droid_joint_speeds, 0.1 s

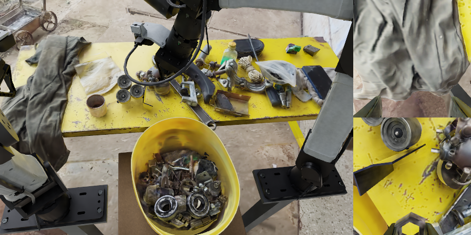R joints 48 103 86 -58 -5 -12, 255 23 133, 12 25 -96, 87 -49 -3, 19. L joints 33 73 62 -68 12 51, 219 381 147, 26 -8 -96, -32 -95 -1, 47. Camera -174 80 567, 56 -13 -82, -13 -99 6

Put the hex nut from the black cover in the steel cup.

[0.25, 0.48, 0.59, -0.11, 0.08, 0.19, 1.00, -0.05, 0.03, 0.01, -0.02, -0.02, -0.04, 0.51]
